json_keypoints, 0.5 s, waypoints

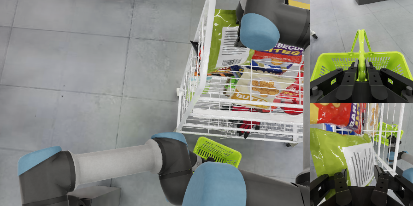R 580 -210 1079, -5 0 -100, -100 -4 5, 50. L 197 -300 335, -25 -70 -67, -94 33 1, 12. Camera 164 -11 1911, 22 2 -97, 10 -99 0
{"right": {"points": [585.2, -209.9, 1198.7, 614.3, -208.8, 1077.2, 544.8, -211.2, 1080.5]}, "left": {"points": [226.4, -216.8, 415.8, 181.8, -295.1, 335.0, 211.9, -305.5, 334.8]}}

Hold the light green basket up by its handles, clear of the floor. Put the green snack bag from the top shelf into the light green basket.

{"right": {"points": [578.8, -210.1, 1202.7, 593.4, -209.3, 1079.9, 534.3, -211.4, 1087.3]}, "left": {"points": [226.4, -211.7, 422.3, 180.9, -288.8, 341.8, 199.2, -296.9, 341.6]}}
